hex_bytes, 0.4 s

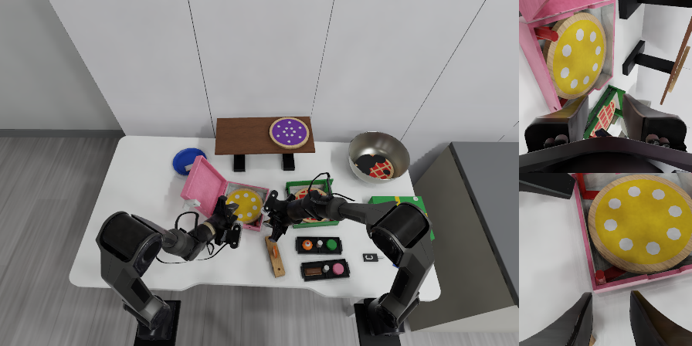R 31 900 407, -57 79 23, 41 3 91, 27. L -77 876 422, 49 52 70, 13 -84 53, 35. Camera 982, 0 84 55, 100 0 0

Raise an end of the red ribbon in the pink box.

8307A584F81380D794BE5800800800800800800A42
